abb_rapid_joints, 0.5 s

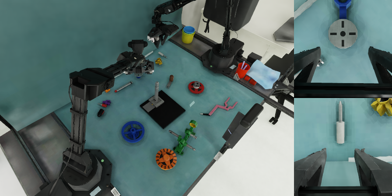R joints -61 14 17 4 66 -154, 314 -279 67, -12 0 -99, -1 100 0, 36. L joints 20 27 -1 22 40 -43, 229 -31 73, 37 -32 -87, -66 -75 0, 66. Camera -332 450 824, 43 -42 -80, -69 -72 0
T_ROB_R: MoveAbsJ [-60.8,13.6,17.0,3.8,65.7,-153.5], vmax, fine, tool0;
T_ROB_R: g_MoveTo 35.9;
T_ROB_L: MoveAbsJ [19.9,26.7,-0.8,21.6,39.9,-42.5], vmax, fine, tool0;
T_ROB_L: g_MoveTo 65.7;

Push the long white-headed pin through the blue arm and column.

T_ROB_R: MoveAbsJ [-61.2,14.7,17.5,4.4,64.3,-154.3], vmax, fine, tool0;
T_ROB_R: g_MoveTo 36.6;
T_ROB_L: MoveAbsJ [20.9,28.8,-2.3,22.1,38.7,-42.5], vmax, fine, tool0;
T_ROB_L: g_MoveTo 66.6;
